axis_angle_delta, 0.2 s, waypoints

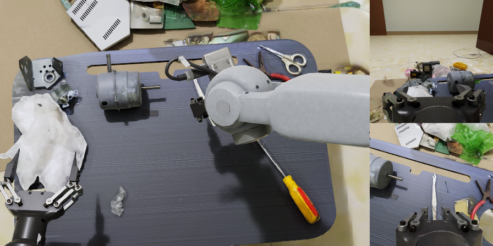R 500 -75 49, 30 9 -95, 29 -96 0, 26. L 412 213 114, 94 -14 -30, -14 -99 3, 97. Camera 161 -4 1137, 27 -2 -96, -8 -100 0

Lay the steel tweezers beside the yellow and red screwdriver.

right position: 0.2 0.1 -0.6; rotation: -0.67 0.08 0.74 0.1; gripper: 2.5
